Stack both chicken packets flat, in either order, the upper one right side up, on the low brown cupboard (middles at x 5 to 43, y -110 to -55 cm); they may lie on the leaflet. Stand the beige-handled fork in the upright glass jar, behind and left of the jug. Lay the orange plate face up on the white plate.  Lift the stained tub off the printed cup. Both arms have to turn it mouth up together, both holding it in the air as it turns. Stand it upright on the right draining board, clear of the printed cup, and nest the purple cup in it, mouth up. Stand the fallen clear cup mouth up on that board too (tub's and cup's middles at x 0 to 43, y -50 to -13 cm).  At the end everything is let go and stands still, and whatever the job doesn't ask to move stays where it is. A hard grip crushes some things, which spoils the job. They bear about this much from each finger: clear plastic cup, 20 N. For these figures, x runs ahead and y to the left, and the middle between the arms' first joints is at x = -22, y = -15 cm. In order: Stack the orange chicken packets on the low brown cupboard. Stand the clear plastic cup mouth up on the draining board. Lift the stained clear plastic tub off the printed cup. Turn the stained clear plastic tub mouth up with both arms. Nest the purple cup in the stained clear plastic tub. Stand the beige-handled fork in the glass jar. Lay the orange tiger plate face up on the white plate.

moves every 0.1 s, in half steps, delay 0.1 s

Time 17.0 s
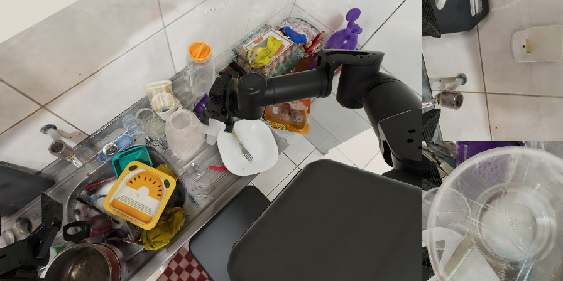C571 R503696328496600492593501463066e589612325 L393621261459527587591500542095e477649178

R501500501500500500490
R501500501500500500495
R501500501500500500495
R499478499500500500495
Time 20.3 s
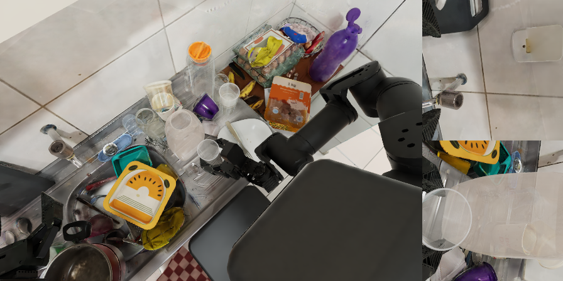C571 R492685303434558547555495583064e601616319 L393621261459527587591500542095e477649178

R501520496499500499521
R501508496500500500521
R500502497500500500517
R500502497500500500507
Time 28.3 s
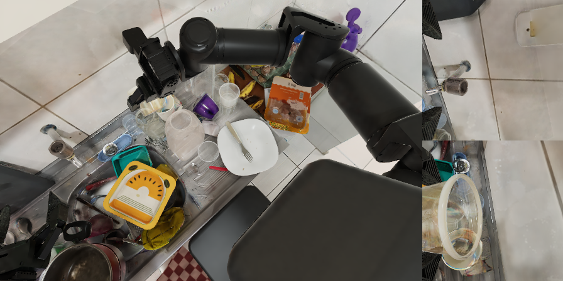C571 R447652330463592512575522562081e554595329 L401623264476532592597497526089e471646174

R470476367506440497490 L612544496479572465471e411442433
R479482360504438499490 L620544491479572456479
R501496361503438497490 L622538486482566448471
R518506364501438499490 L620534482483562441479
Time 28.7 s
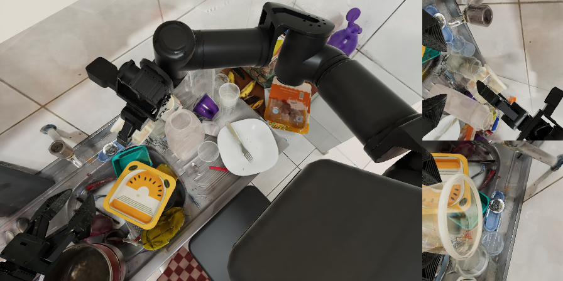C571 R443648303462593498542519589081e544590326 L427631263535541584592470476060e456636163

R540524373500442500490 L601526479486552441476
R557536379499444501490 L582520478488542442484
R566544396494454500490 L552512482492526458486e472474491
R565544413493462499490 L530510487494516472492e476472484
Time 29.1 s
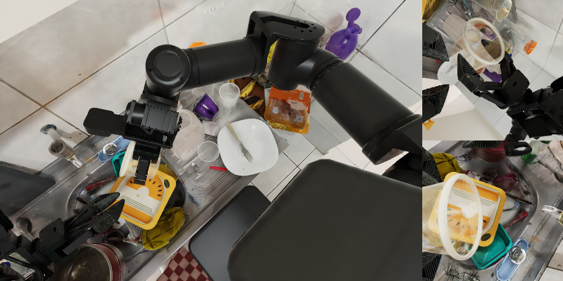C571 R451652278466592483503520598081e541592324 L447634259575524562559435453034e448631163

R550536445493474499490 L504510490494506489500
R537526463494484500490 L503506497
R518512485497494500490
R509506492 Le493488493
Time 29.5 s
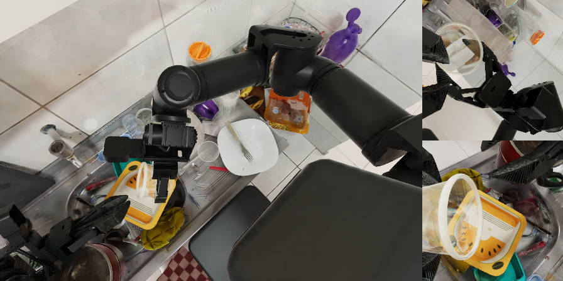C571 R460658268470592474487523596081e543597324 L449636257580518557551429452029e445628161

Le493488493
L496504499
hold
hold
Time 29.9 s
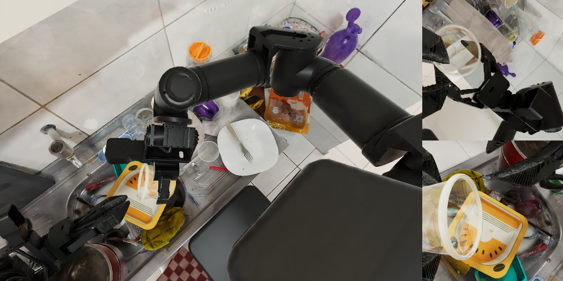C571 R460658267470592474487523596081e543597324 L449636257580519557552429452029e445627160

hold
hold
hold
hold
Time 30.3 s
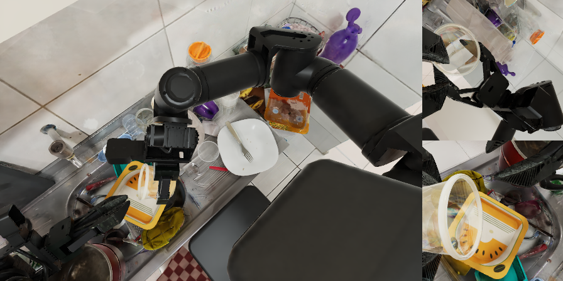C571 R460658267470592473487524596081e543597324 L449635257580518557551429452029e445627160

L517504511500500497500
L534508523
L548508531
L548506531
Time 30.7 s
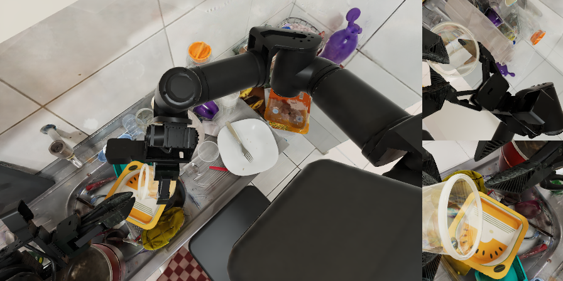C571 R460658267470592473487524596081e543597324 L453637260580518558551428452029e446629162

L544504530e510512510
L538502527e506508509
L520502511500500500472
L508496503501500499472
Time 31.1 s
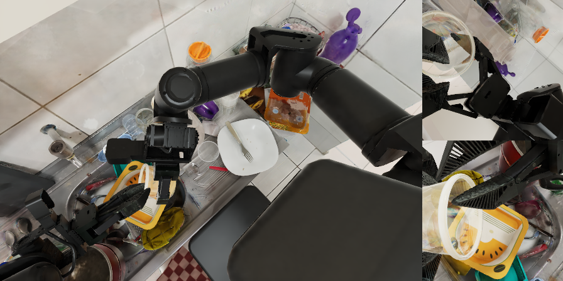C571 R460659267470592473487524596081e543597324 L460639266580518558550428452025e448632164

L501498501501500499480
L503496500
L503496500
L504494499
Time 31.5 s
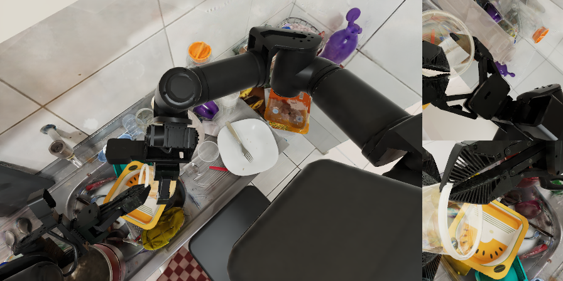C571 R461659267470592473487524596081e544598324 L460639266580517558550428453003e448632164

L503496500
L503496500
L503496500
L503496500
L503496500
L503496500
L503496500
L503496500
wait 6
R496500501503502508490 L506498500503504508498
R494500503504506516490 L507498499503508517498
R494500500504510524490 L513500496504510524498
R494500500503510528490 L516500496506512528498
R494502500504512533490 L518504496505514534498
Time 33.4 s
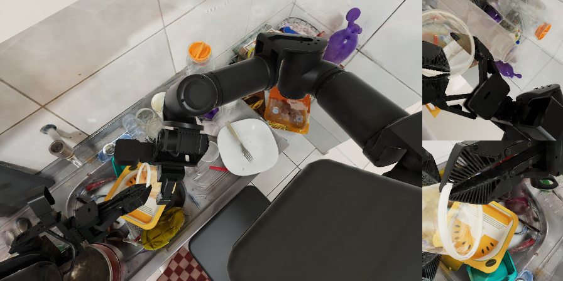C571 R459658268457588478488518598081e550602325 L461639266579526555557436448003e446630164

R494500500504514535490 L518504496507514538498
R496500499504514538490 L521506493507516541498
R496500499505516540490 L521506493508518542498
R497498500504516541490 L523508492507518544498
